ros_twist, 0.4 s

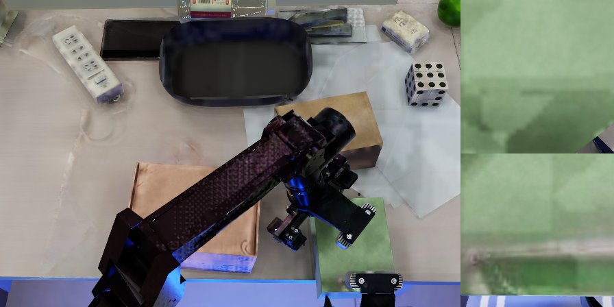R 130 -167 29, 71 3 -70, -8 -99 -13, 76. L 268 -143 41, -18 -26 -95, -66 75 -8, 88. Camera 1 0 851, 45 -1 -89, -11 -99 -4

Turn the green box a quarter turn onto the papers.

right_twist: {linear: {x: -0.027, y: 0.007, z: -0.014}, angular: {x: 0.02, y: 0.09, z: 0.01}}
right_gripper: {position: 0.076}
left_twist: {linear: {x: 0.076, y: -0.002, z: 0.000}, angular: {x: -0.05, y: -0.19, z: 0.10}}
left_gripper: {position: 0.088}
